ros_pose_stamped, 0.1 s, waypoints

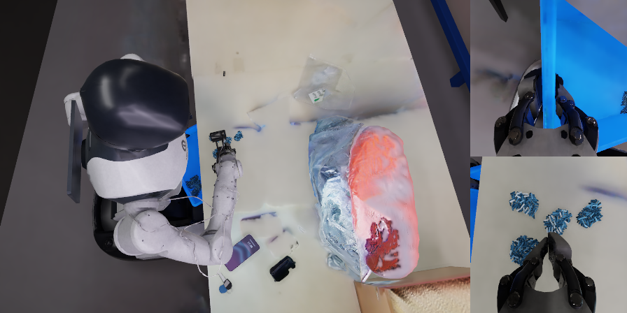R 256 151 18, -3 67 -74, 99 13 7, 0. L 66 277 -83, 54 -3 -84, 38 -88 28, 7. Camera 253 -323 1368, 3 30 -95, 99 -10 0
right_pose: {position: {x: 0.2561, y: 0.1508, z: 0.0183}, orientation: {x: -0.606, y: -0.709, z: -0.264, w: 0.247}}
right_gripper: {position: 0.0000}
left_pose: {position: {x: 0.0664, y: 0.2770, z: -0.0832}, orientation: {x: 0.932, y: 0.228, z: 0.270, w: 0.084}}
left_gripper: {position: 0.0073}

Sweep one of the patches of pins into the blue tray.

right_pose: {position: {x: 0.2146, y: 0.1445, z: 0.0163}, orientation: {x: -0.605, y: -0.710, z: -0.264, w: 0.245}}
left_pose: {position: {x: 0.0667, y: 0.2766, z: -0.0836}, orientation: {x: 0.931, y: 0.229, z: 0.271, w: 0.084}}
left_gripper: {position: 0.0000}
